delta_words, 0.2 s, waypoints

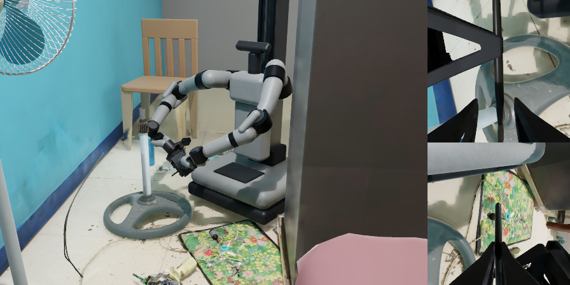R -130 769 1819, 69 57 -44, 32 -79 -53, 6. L -163 782 1770, -34 65 68, 63 69 -35, 36. Camera 1021, 0 34 94, 100 0 0

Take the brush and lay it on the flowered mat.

R left 1 tipaway 0 close 6 L right 1 down 5 tipnear 1 close 1
